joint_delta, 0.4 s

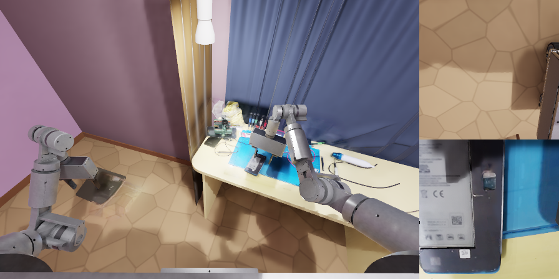R joints 148 -89 -73 -49 -22 106 33, 663 -277 62, -1 0 -100, -53 -85 1, 72. L joints 56 73 -87 -105 -15 142 -21, 471 532 112, -3 -1 -100, -1 -100 1, 96. Torso joints 68. Base. Camera 61 -2 803, 71 0 -71, 0 -100 0

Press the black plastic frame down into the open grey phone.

R597531505574487521482524 B500500500
